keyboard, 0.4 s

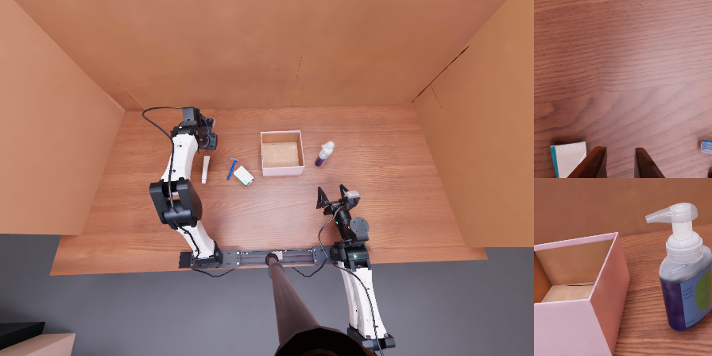R 248 726 212, -21 13 97, 96 21 18, 91. L -248 772 439, 6 92 40, 99 -1 -13, 13. Camera 894, 0 94 33, 100 0 0

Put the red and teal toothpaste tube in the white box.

L> a11 f6 s32 k1 q2 z10
